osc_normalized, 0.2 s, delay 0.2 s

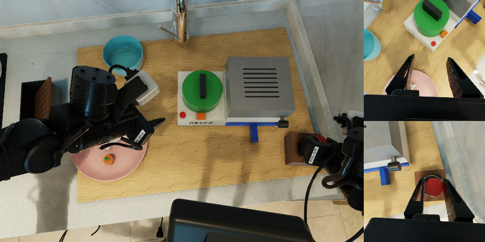R 380 -249 125, 66 -3 -75, -5 -100 -1, 29. L 380 131 185, 52 -47 -71, -67 -74 0, 50. Camera 208 44 702, 30 4 -95, 13 -99 0

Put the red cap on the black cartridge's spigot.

[0.000, 0.000, -0.037, 0.000, 0.000, 0.000, 1.00, 0.000, 0.000, 0.000, 0.000, 0.000, 0.000, -0.09]
